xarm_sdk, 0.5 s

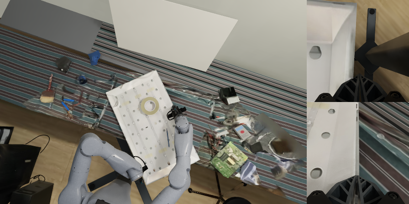R 677 -160 43, 55 38 -75, 68 -72 14, 0. L 147 -90 25, -21 -16 -96, -76 65 6, 0. Camera 481 -78 1415, 13 5 -99, 34 -94 0
right.set_servo_cartesian([677.0, -160.2, 42.7, 169.6, -40.7, 50.2])
right.set_gripper_position(0)
left.set_servo_cartesian([146.7, -90.1, 24.9, 176.3, -14.9, -129.5])
left.set_gripper_position(0)

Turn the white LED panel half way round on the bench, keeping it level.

right.set_servo_cartesian([677.1, -142.7, 52.1, 171.2, -39.6, 51.2])
left.set_servo_cartesian([160.9, -113.7, 44.7, 179.6, -14.0, -130.2])
